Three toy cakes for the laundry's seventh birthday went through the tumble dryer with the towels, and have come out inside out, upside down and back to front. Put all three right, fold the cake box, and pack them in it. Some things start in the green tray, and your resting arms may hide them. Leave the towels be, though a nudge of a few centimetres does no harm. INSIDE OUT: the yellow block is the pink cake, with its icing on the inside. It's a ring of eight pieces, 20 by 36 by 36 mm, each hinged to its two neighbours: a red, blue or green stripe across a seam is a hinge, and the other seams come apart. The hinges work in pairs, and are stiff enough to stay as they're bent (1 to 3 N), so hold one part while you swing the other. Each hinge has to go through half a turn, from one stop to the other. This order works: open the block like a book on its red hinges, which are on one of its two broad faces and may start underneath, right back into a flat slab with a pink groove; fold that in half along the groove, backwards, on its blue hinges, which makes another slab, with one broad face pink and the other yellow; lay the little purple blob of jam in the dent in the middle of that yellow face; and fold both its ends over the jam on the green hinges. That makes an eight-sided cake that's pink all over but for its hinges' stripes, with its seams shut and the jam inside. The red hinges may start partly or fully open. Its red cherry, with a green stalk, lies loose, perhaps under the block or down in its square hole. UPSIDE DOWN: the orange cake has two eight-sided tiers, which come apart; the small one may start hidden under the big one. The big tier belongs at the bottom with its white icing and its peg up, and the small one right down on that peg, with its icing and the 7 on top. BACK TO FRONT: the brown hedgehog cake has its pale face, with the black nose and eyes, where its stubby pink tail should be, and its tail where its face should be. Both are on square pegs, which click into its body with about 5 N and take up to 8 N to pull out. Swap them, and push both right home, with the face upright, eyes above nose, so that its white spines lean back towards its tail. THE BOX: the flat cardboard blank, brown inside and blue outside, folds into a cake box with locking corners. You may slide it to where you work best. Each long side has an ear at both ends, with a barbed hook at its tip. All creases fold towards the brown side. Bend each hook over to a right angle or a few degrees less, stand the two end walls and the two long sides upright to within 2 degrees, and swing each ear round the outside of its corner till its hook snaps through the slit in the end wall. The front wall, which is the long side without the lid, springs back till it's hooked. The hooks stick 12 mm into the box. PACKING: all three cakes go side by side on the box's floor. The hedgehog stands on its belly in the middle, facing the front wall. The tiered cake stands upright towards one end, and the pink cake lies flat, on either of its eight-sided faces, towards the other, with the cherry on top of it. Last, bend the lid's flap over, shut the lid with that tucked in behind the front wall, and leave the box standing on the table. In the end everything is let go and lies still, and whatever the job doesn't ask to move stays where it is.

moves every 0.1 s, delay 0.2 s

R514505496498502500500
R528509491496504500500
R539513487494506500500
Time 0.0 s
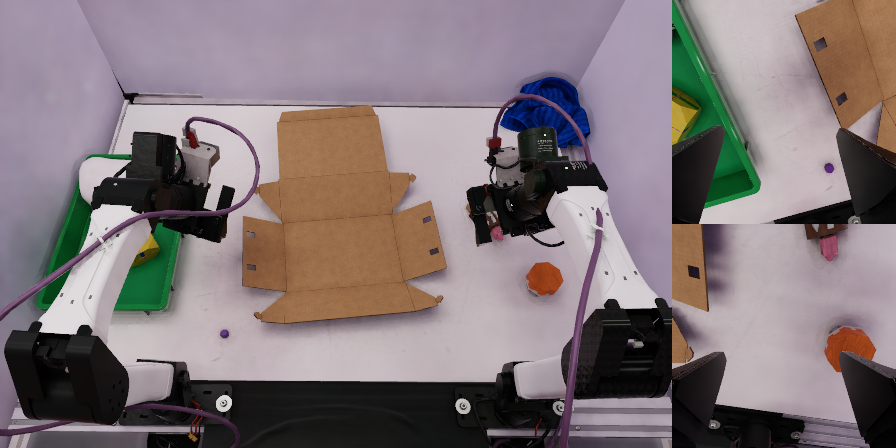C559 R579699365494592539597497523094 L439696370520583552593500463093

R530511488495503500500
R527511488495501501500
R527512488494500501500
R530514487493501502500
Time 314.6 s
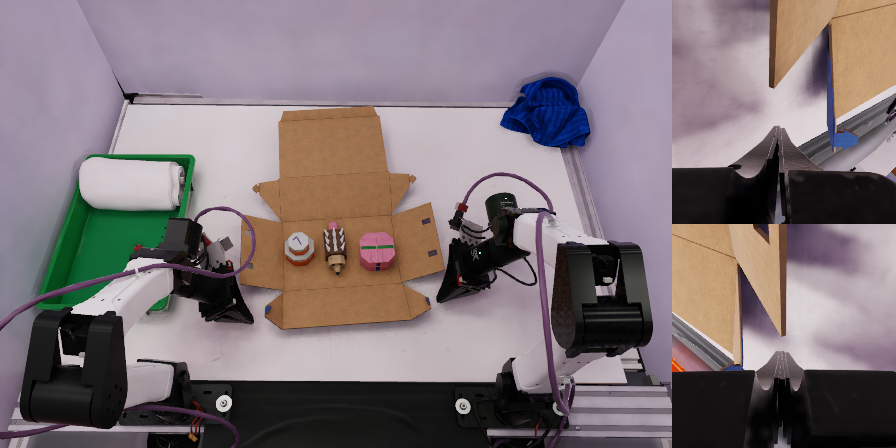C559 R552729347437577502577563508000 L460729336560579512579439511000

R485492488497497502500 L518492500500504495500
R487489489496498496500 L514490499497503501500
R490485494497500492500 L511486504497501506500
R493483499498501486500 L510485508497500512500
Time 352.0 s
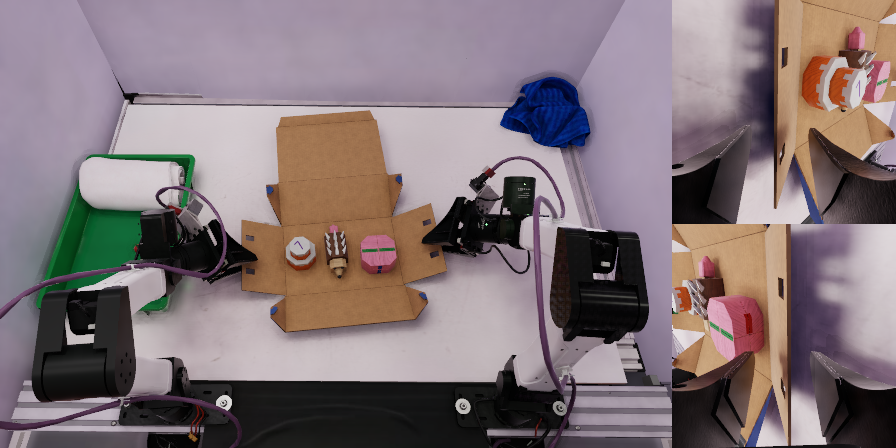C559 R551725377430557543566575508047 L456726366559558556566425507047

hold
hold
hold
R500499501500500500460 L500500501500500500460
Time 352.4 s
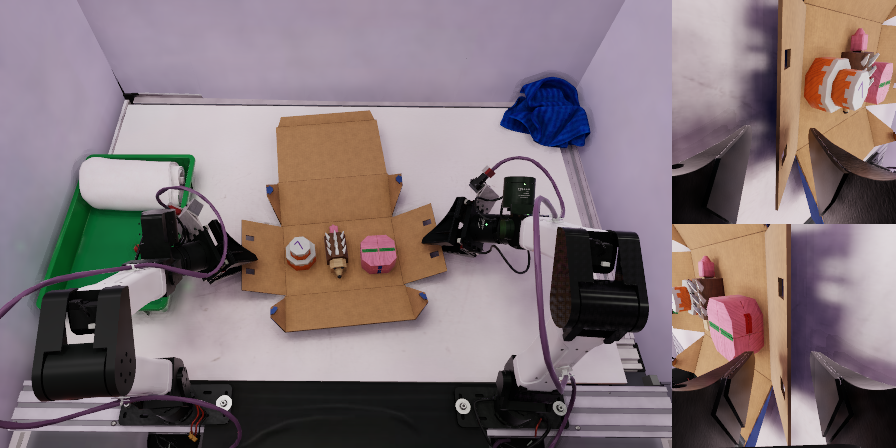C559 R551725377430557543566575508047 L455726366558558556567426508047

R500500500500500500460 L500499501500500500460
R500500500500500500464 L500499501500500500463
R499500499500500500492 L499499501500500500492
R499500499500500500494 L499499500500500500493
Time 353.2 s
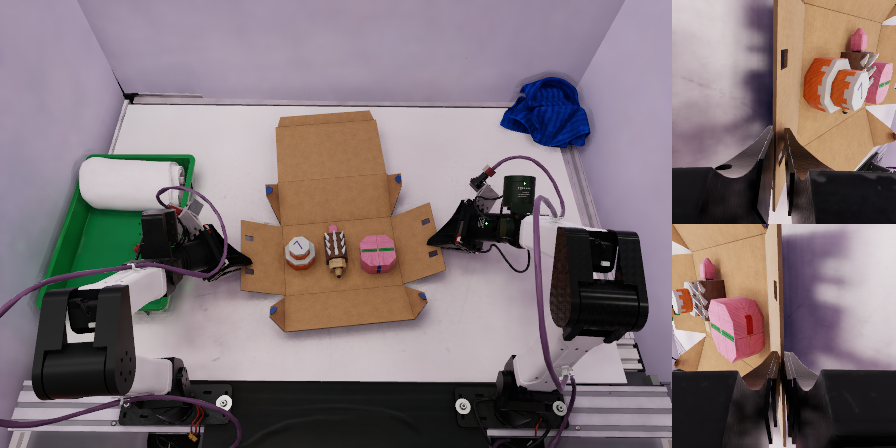C559 R551725378430557543565575507006 L456726366559558556567426507008

R485480492503502483495 L516479506498502516493
R483480487504504477500 L519477509497504521493
R486486485502507474500 L517485508497505526500
R485488483501507474500 L512491505496504528500
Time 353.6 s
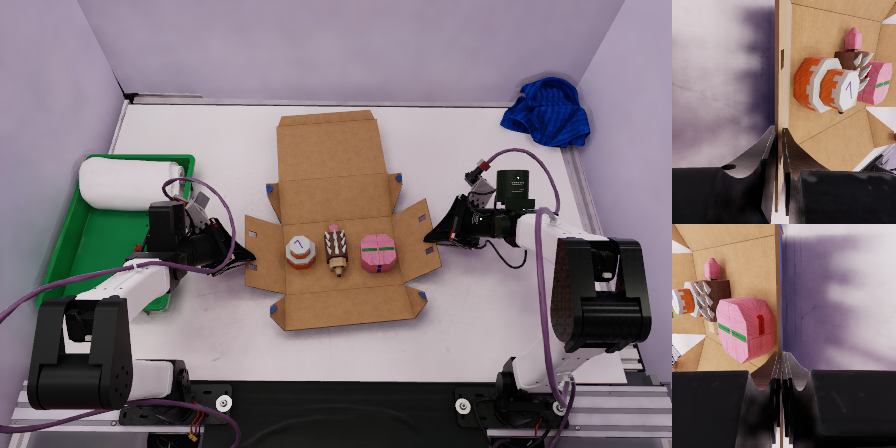C559 R548721377436562545572569508002 L459722368555562556572431505003

R484489484500507475500 L512493505495504528500
R483490484500507475498 L512493506496505528500
R483491484500507475498 L513495505497505528498
R483493484499506475498 L514497503497504528498
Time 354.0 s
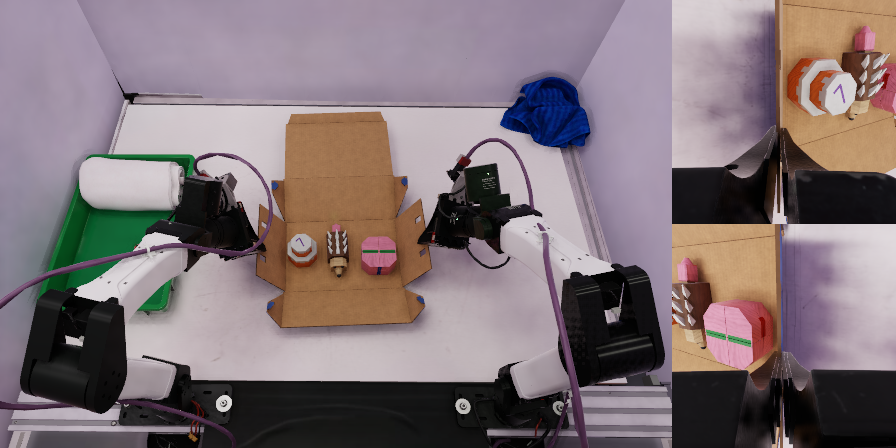C559 R544718374459576550589545504003 L465718371539576552589454501002

R484494486499506477498 L514498502498503526498
R485495489499504480498 L512500501498502524498
R486497491499503483498 L509501501498501520498
R491497492499502490498 L505501500498500513498
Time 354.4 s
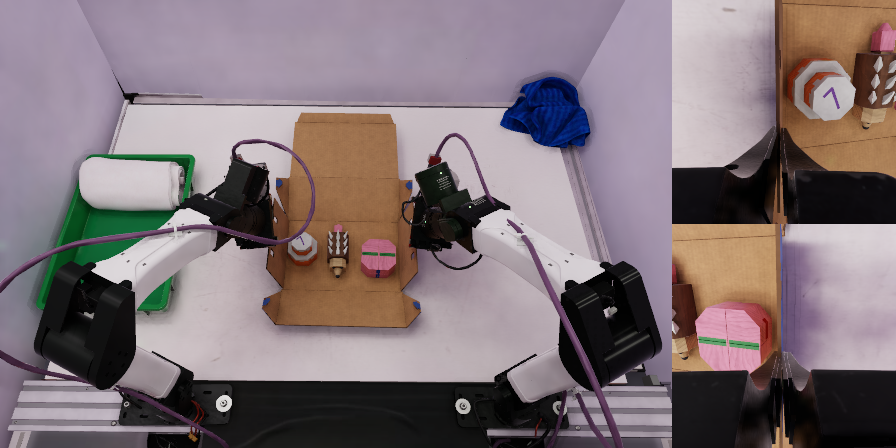C559 R539716372485584552598519499003 L470716372520584550598480495002

R492497494499501491498 L504502500498499511498
R492498495499500492498 L504503499499498510498
R491498495499500490498 L507503499499498512498
R490498495499500489498 L508503498499498512498
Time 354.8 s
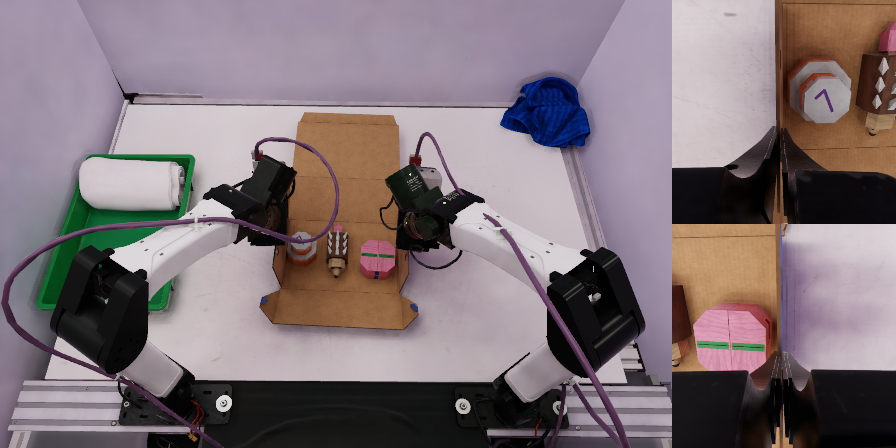C559 R536716371497585552600506496003 L472715373509586550600494493002

R491498495499500490498 L506503499498498511498
R493498495499500494498 L503503499498498508498
R496498495 L501503499498498504498
R497498495 L500503499498498502498
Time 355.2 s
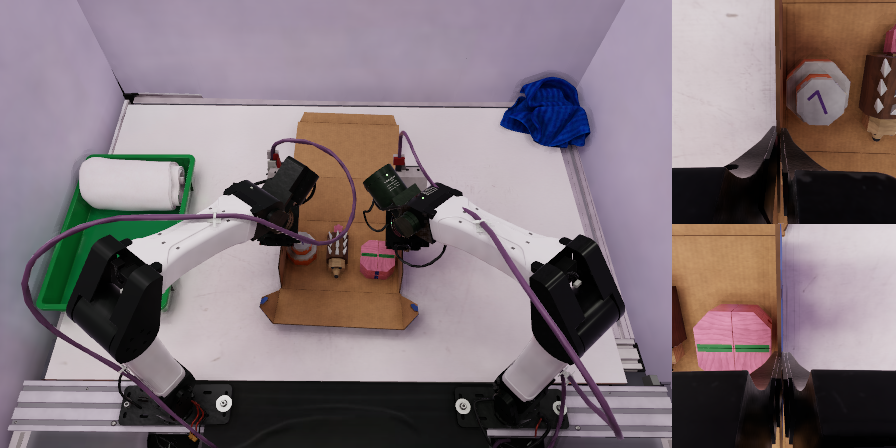C559 R534716371507586551600494496003 L475715373499586550600505493002

R497498495 L500503498
R497498495 L500503498
R497498495 L500503498
R497498495 L500503498
R497498495 L500503499
R497498495 L500503498
R497498495 L500503498
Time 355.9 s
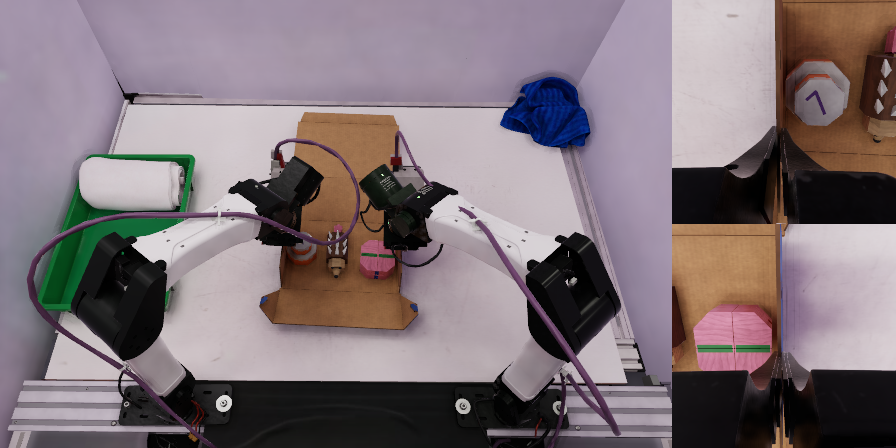C559 R534716371508586551600493496003 L475715373497586550599508493002

R498498496 L500503499
R498499497 L500503499
R498499497 L500503499
R498499497 L500503499
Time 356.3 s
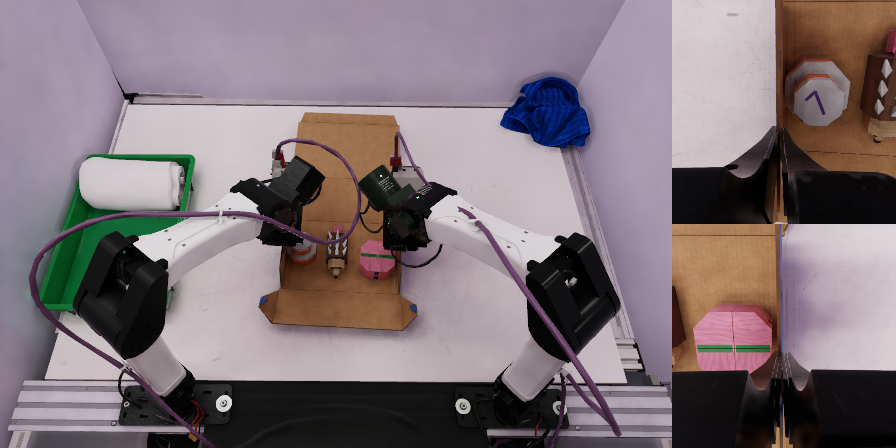C559 R534715371508585551600493496003 L475716373497587550599508493002

R498499497 L500503499
R498499497 L500503499
R498499497 L500503499
R498499498 L500502499
R499499498 L500502499
R499499498 L500502499
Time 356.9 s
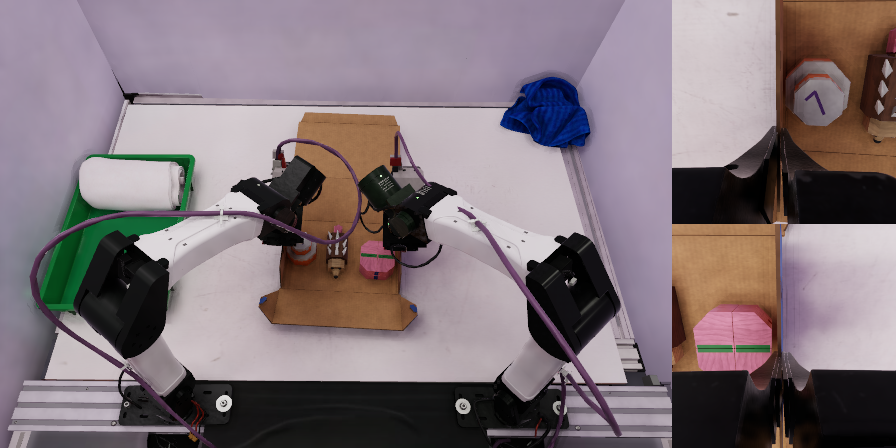C559 R534715371509585551600493495003 L475716373496587549599508493002

R499499498 L500502499
R499499498 L500502499
R498499498499499500540 L500502499
R499499498499499500540 L500502499
R499499499500500500540 L499503499
R508500506502503499524 L499502499
R510500508503504498520 L499502499
R511500509503504498511 L500502499
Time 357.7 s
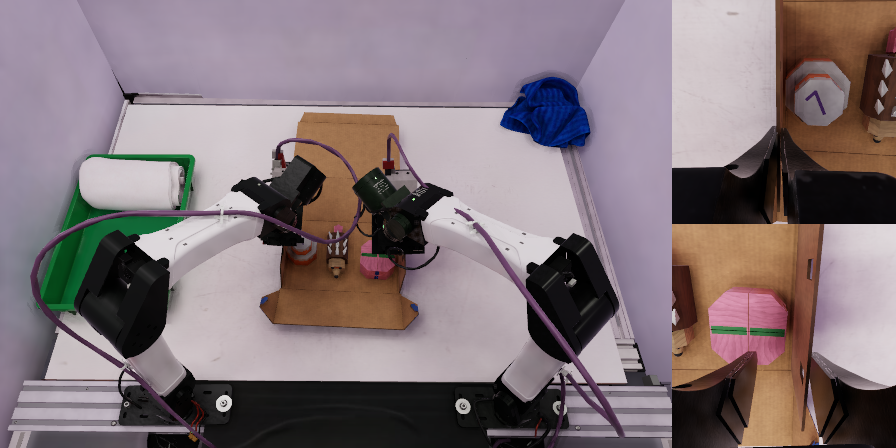C559 R530715368504587548600495501048 L475716373496587549599508494002

R512500510504505498500 L500502499
R512500510504505498500 L500502499
R512500510504505497500 L500502499
R512500510504505497500 L499502499
